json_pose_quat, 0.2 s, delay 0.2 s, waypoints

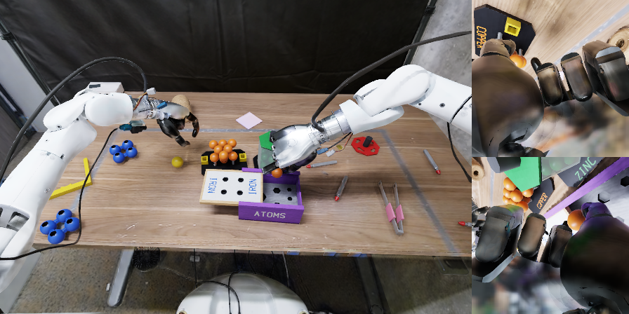R 468 -82 107, 27 16 -95, 8 -99 -14, 26, tips -21 -143 240, -21 -181 241, -3 -138 146, 20 -138 142, 36 -148 131. L 595 175 108, -10 -30 -95, 96 -28 -1, 30, tips -30 147 229, -31 186 230, -6 148 137, 11 154 131, 27 162 117. Camera 30 23 631, 68 1 -73, 1 -100 -1
{"right": {"position": [0.468, -0.082, 0.107], "rotation": [0.077, -0.987, -0.029, -0.141], "gripper": 0.026, "thumb": [-0.021, -0.143, 0.240], "index": [-0.021, -0.181, 0.241], "middle": [-0.003, -0.138, 0.146], "ring": [0.020, -0.138, 0.142], "little": [0.036, -0.148, 0.131]}, "left": {"position": [0.595, 0.175, 0.108], "rotation": [0.091, 0.789, 0.594, -0.129], "gripper": 0.030, "thumb": [-0.030, 0.147, 0.229], "index": [-0.031, 0.186, 0.230], "middle": [-0.006, 0.148, 0.137], "ring": [0.011, 0.154, 0.131], "little": [0.027, 0.162, 0.117]}}

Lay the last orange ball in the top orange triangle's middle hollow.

{"right": {"position": [0.491, -0.055, 0.131], "rotation": [0.079, -0.990, 0.071, -0.090], "gripper": 0.018, "index": [-0.021, -0.182, 0.241]}, "left": {"position": [0.571, 0.245, 0.104], "rotation": [0.091, 0.749, 0.646, -0.115], "gripper": 0.032, "ring": [0.011, 0.154, 0.130]}}
